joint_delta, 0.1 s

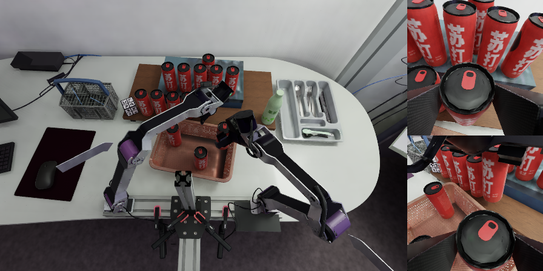R joints 34 58 46 -30 -1 -1, 257 -123 212, 60 42 -68, 57 -82 0, 55. L joints -52 123 116 -51 -40 -45, 404 -49 230, 76 6 -65, 10 -100 1, 55. Camera -158 -47 940, 47 0 -88, 1 -100 0

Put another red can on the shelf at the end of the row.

R413480530470441446459 L507579576480485479459
